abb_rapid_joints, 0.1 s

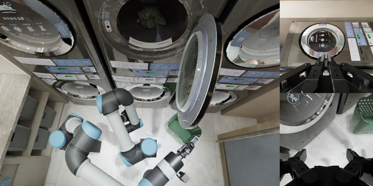R joints -150 -28 143 -215 -121 71, 295 -143 636, 38 -37 -85, -68 -73 0, 85. L joints -295 -51 44 -173 -20 90, 15 -499 1463, 71 -70 0, 0 0 -100, 6. Camera -64 -263 2198, 37 3 -93, 8 -100 0
T_ROB_R: MoveAbsJ [-149.8,-27.8,142.6,-214.8,-120.5,70.7], vmax, fine, tool0;
T_ROB_R: g_MoveTo 84.8;
T_ROB_L: MoveAbsJ [-295.1,-51.0,44.3,-172.8,-19.7,89.5], vmax, fine, tool0;
T_ROB_L: g_MoveTo 6.2;

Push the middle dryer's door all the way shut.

T_ROB_R: g_MoveTo 85.0;
T_ROB_L: MoveAbsJ [-293.3,-46.7,36.9,-169.7,-18.9,89.5], vmax, fine, tool0;
T_ROB_L: g_MoveTo 0.0;
